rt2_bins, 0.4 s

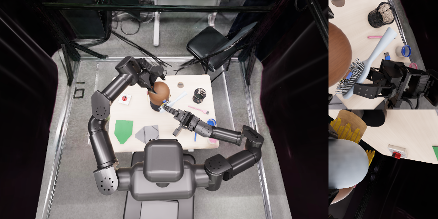R 426 -41 171, 61 77 -20, -18 38 91, 70. L 521 -8 276, -32 -56 -77, -87 50 0, 101. Camera 25 1 1270, 33 -2 -94, -4 -100 1

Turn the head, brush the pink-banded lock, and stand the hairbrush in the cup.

0 130 129 116 128 128 128 133 128 128 128 128 128 128 10
